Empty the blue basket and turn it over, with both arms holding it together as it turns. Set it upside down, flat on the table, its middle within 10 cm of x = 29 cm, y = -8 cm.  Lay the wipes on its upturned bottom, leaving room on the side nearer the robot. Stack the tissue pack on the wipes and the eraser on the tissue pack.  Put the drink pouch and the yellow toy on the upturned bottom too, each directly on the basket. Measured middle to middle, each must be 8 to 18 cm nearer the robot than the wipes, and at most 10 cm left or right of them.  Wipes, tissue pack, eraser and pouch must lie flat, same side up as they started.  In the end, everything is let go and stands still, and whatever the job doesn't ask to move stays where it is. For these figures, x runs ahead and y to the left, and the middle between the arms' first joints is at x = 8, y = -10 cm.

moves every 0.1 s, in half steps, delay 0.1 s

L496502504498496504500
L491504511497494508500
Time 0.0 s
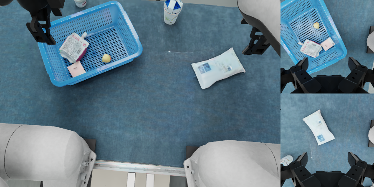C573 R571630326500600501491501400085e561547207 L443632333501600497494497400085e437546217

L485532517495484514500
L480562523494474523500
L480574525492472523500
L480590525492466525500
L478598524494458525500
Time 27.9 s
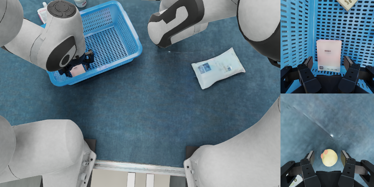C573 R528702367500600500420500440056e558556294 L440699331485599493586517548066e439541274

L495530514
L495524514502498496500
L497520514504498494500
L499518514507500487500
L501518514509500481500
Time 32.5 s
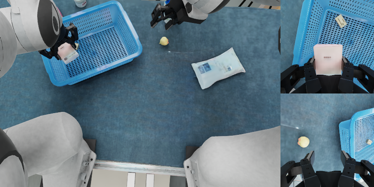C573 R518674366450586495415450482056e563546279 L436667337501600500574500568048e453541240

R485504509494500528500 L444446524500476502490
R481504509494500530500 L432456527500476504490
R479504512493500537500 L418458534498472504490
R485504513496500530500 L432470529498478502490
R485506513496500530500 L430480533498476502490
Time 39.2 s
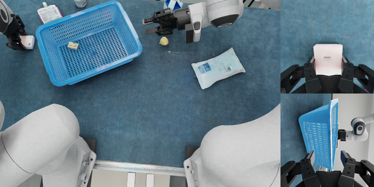C573 R506679368403520490480402497056e585571305 L380703365500600500497500600048e411556294

hold
hold
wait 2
L500498498500500500518
L502498498500500500518
L502498498502500500518
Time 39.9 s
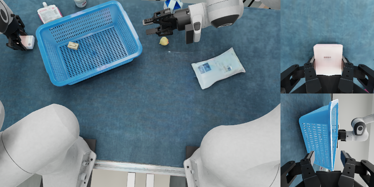C573 R506679368403521489480402498056e585571305 L380703365500600500497500600054e411556294

L502496498500500500512
L502464498
L502430498
L506390496502502500500
L512360493502506500500
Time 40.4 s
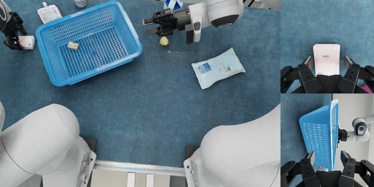C573 R506679368403521489479402498056e585571305 L379698367499600501498499600066e414553290

L535350485502510502500
L557350478502512502500
L592374469502514502500
L618398466502514502500
L626434465502512500500
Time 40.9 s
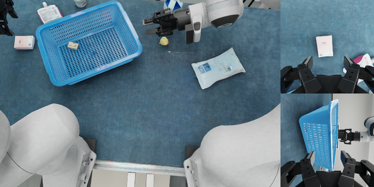C573 R506679368403521489479402498056e585571305 L387672367495600504506497600066e426544276

L624460465502512500500
L614478466502508500500
L608490468502506500500
L606496472502504500500
L607498476504504502500
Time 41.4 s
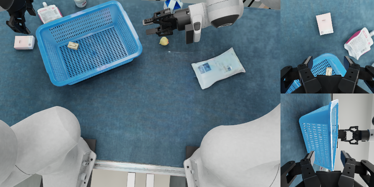C573 R506679368403521489479402498056e585571305 L407667363494600504515496599066e437540266

L605506481506504502500
L605514483506506502500
L603520483506506502500
L591538486506504502500
L579552488506504502500
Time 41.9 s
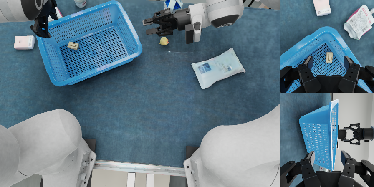C573 R506679368403521489479402498056e585571305 L426670360492599507522495597066e441539263

L566560491504504502500
L546552497
L528554504
L517552509502500498500
L509552509
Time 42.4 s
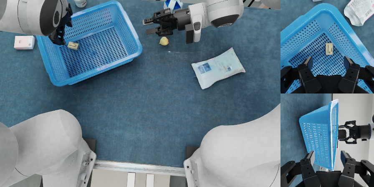C573 R506679368403521489479402498056e585571305 L433678359490599509526494596066e441540267

L507550508
L503544508
L503538508
L501532510
L501530510
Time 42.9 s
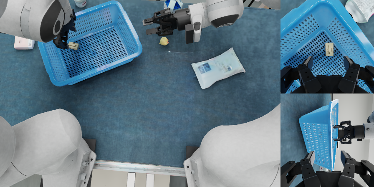C573 R506679368403521489479402498056e585571305 L434685359491599509526494596066e437541273

L499528512
L499528512502498498500
L499522514
L501516512
L501512512
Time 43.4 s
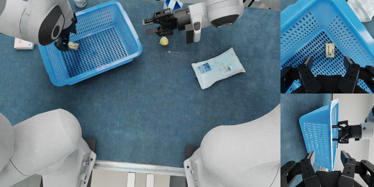C573 R506679368403521489479402498056e585571305 L434688359491599510527493596066e435542276

L501508512
L501506512
L501506512
L503508510
L502506506
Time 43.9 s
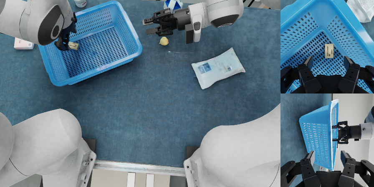C573 R506679368403521489479402498056e585571305 L433688360491599510526493596066e435543277

L504504504
L504502502
hold
hold
hold
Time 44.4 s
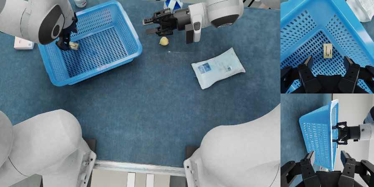C573 R506679368403521489479402498056e585571305 L434689360492599510526493596066e434543279

hold
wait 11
L498512500498498500475
L498526500498498500475
L496540502498498500478
L500550504498498498486
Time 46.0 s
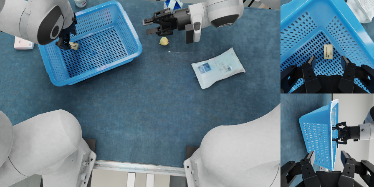C573 R506679368403521489479402498056e585571305 L433690360490599510525493596046e433544280

L503552508498498496495
L505548510
L505542512
L505538512
L505534512
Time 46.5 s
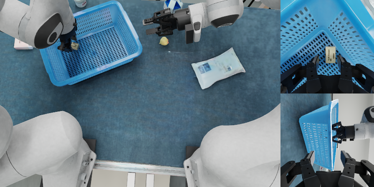C573 R506679368403521489479402498056e585571305 L432696360490599510525493597041e431546285

L505534512
L505532512
L505528512
L505522510e504514526
L503516510e506510522
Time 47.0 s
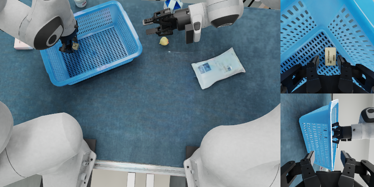C573 R506679368403521489479402498056e585571305 L432700360491599509525493597041e430548289

L505514508
L505512508
L505512508
L502510506
L502510504
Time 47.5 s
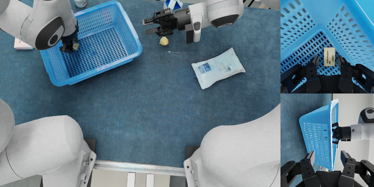C573 R506679368403521489479402498056e585571305 L433701361491599509524493597041e431548290

L500506502
hold
hold
hold
hold
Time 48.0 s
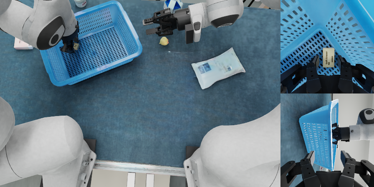C573 R506679368403521489479402498056e585571305 L433702361492599509524493597041e430549292

hold
hold
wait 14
L500500496500500500460
L500498496500500500460
L500498498500500500462
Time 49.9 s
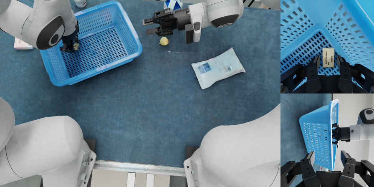C573 R506679368403521489479402498056e585571305 L433701361492599509525493597029e431549291

L500498500500500500471
L500498500500500500476
L500498500500500500476
L500462500500500500476
L500426500e527464428
L496382498500496502490
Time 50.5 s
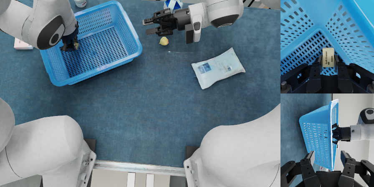C573 R506679368403521489479402498056e585571305 L433699362493599509524493597023e432547286

L488350495500494504490
L469336490500492504490
L451336489500490504490
L415360490498488504490
L389386492498486502490
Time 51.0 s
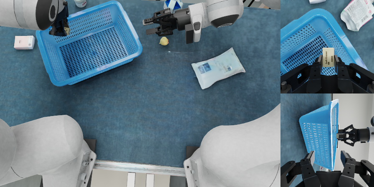C573 R506679368403521489479402498056e585571305 L428671363491599510518492598023e439540267

L380428498498488500490
L384460504496488500490
L392484510496490498490
L425496511496494498490
L425510515496494498490
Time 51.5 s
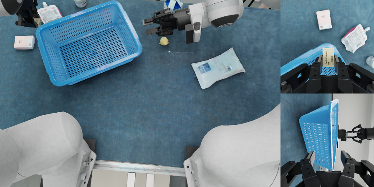C573 R506679368403521489479402498056e585571305 L408661362490599510511491599023e439539259

L421520518494494498490
L407528521494492498490
L419528520496494500490
L423544521496494500490
L425560523498494502490
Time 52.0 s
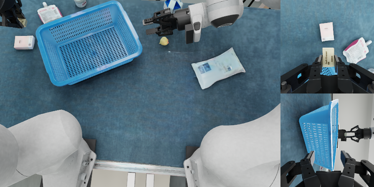C573 R506679368403521489479402498056e585571305 L395663362491599509506492599023e435540264

L421572524498494502490
L433564523498496502490
L443574522496494502490
L451584521498494502490
L457594521498492504490
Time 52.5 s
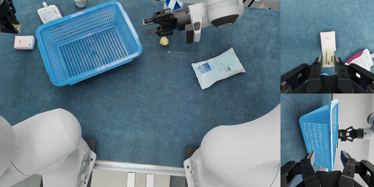C573 R506679368403521489479402498056e585571305 L387674363491599508502492600023e429542273

L463584519498492504490
L471580518498494502490
L475570520
L479562520
L479556518500496504490
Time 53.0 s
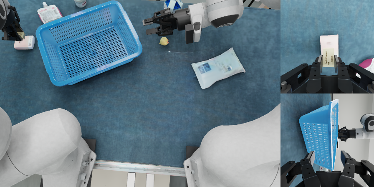C573 R506679368403521489479402498056e585571305 L384687363491599507500493600023e424546282

L481548515500494504490
L483542515
L485536515
L485534517
L487534517
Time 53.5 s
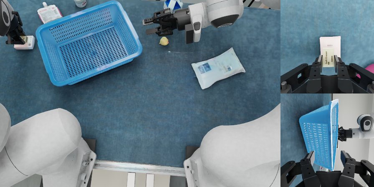C573 R506679368403521489479402498056e585571305 L383692363490599507498493600023e421548286

L487534517
L487530517
L487526515
L487520515
L489516515
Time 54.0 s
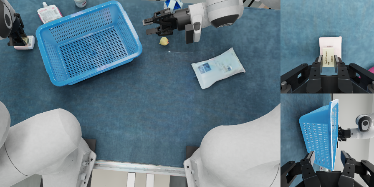C573 R506679368403521489479402498056e585571305 L383695363490599507498493600023e420550289

L489514515
L489514515
L491514513
L495512508
L496508504
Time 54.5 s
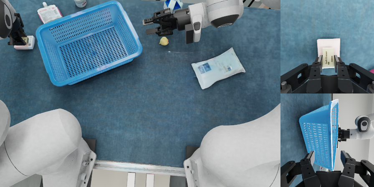C573 R506679368403521489479402498056e585571305 L382696365489599507498493600023e419551290

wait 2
L500496500
L502496498
L502496498
L502496498
L502496498
L502496498
L502496498
L502496498
L502496498
L502496498
L502498498
L502498496
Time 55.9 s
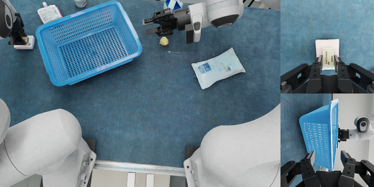C573 R506679368403521489479402498056e585571305 L382697366489599507498493600023e419551291

L502500496
L502500496
L502500496
L502500496498500500524
L500498496498500500524
L500498498500500500524
L500498498500500500517
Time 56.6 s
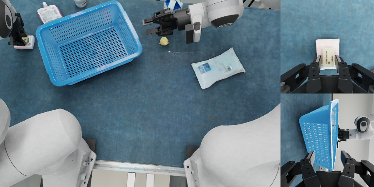C573 R506679368403521489479402498056e585571305 L382697365489599507498493600038e419551290

L504462496498500500508
L508426493
L511416483500488498500
L518418475504476496500
L522444466505462492500
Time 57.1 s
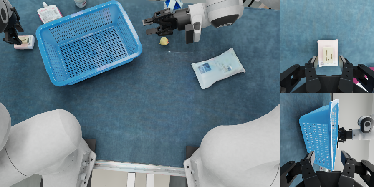C573 R506679368403521489479402498056e585571305 L381687364488599507494493600046e422547285

L523468460507454489500
L523484462509448485500
L521490462509446483500
L518492467511446479500
L514490469511448479500
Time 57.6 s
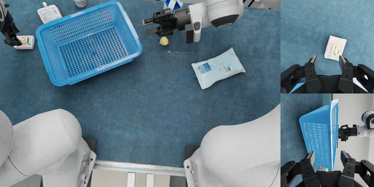C573 R506679368403521489479402498056e585571305 L385682358493599508463490592046e426543276

L510490469510448477500
L510488471510450475500
L512488471510452471500
L514488473510454469500
L514488473508456467500
